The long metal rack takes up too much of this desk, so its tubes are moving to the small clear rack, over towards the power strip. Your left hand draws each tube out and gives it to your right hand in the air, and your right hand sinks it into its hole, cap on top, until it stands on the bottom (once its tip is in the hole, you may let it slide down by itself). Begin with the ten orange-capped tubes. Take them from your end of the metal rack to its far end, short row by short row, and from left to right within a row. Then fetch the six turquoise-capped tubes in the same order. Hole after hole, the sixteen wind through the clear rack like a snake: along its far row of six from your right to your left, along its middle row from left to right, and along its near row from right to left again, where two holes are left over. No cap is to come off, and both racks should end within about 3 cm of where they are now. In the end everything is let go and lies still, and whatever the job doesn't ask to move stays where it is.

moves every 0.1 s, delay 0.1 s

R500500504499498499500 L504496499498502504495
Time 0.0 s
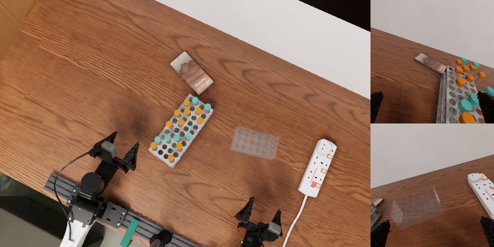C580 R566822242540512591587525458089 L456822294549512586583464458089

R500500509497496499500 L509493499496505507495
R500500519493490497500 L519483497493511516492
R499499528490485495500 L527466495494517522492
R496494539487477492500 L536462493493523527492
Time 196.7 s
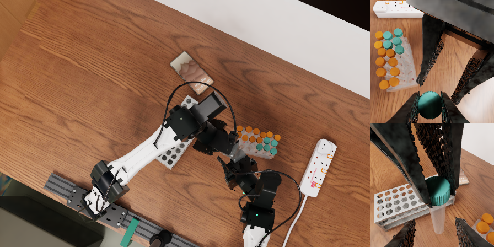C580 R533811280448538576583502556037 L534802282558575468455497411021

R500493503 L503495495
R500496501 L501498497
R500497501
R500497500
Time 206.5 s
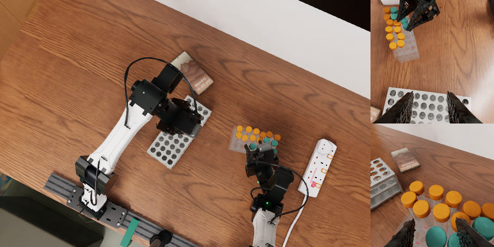C580 R558833290476541588597502525038 L508797295558574467452498412032

R505467480
R507462474504499498500
R507466469504499498500
R506472468505498498500
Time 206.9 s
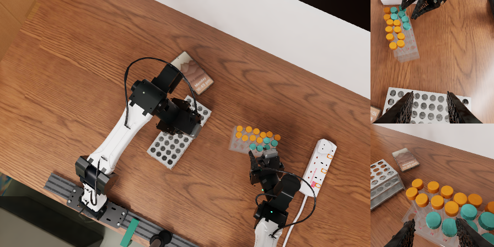C580 R561825283478542588597504522038 L508797295558574467452498412032

R502483474504497498500
R499492479503496499500
R496497488502496499500
R495498493502497500500
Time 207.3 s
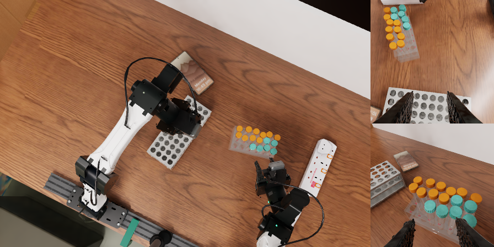C580 R564820275479541589597502522038 L508797295558574467452498412032

R494497497502498500500
R495497497
R496496498
R497496498
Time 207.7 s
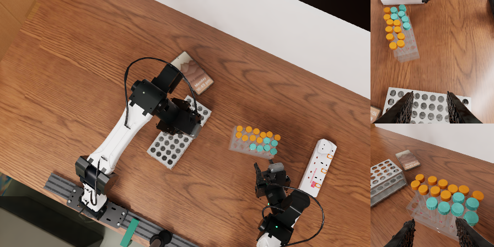C580 R564821274478540589597502523038 L508797295558574467452498412032

R497496499
R498498500
hold
hold
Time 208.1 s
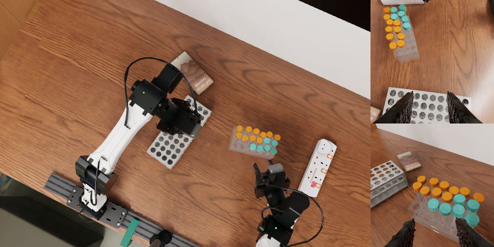C580 R563820274477539589597502524038 L508797295558574467452498412032

hold
hold
hold
hold
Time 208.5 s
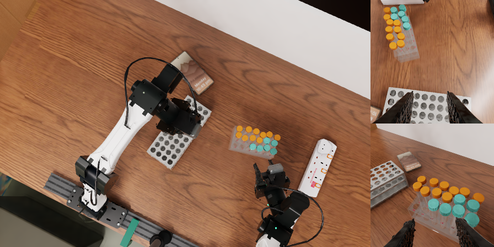C580 R563820274477539589597501524038 L508797295558574467452498412032

hold
hold
hold
hold
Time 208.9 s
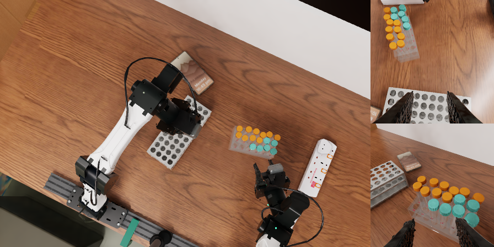C580 R563820274477539589597501524038 L508797296558574467452498412032

hold
hold
hold
hold
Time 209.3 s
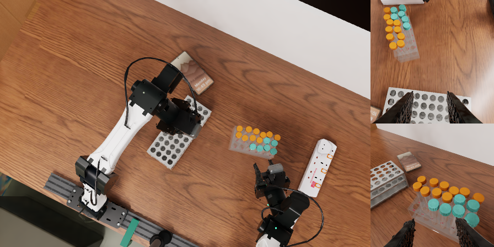C580 R563820274477539589597502524038 L508797296558574467452498412032

done
